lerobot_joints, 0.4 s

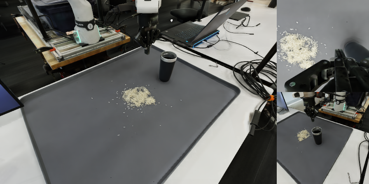R joints -2 8 4 -129 1 140 2, 545 28 166, 2 3 -100, -1 100 3, 1. Camera 921 -353 463, -52 46 -72, 65 76 2
{"j1.pos": -1.7, "j2.pos": 8.4, "j3.pos": 4.0, "j4.pos": -128.9, "j5.pos": 1.4, "j6.pos": 139.5, "j7.pos": 1.8, "grip.pos": 1}

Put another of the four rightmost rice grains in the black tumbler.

{"j1.pos": 4.0, "j2.pos": 16.6, "j3.pos": 6.3, "j4.pos": -113.3, "j5.pos": -2.7, "j6.pos": 130.6, "j7.pos": 10.8, "grip.pos": 0}
